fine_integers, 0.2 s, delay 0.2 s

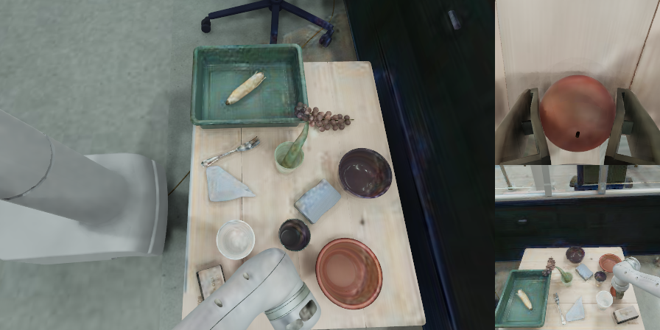R 507 -274 25, 0 0 -100, -100 -7 0, 78. Camera 462 -219 749, 2 33 -95, 100 -7 0
50725,-27445,2481,-22961,21362,-10,7843

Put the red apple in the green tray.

50687,-27446,3505,-22941,21383,-12,3781
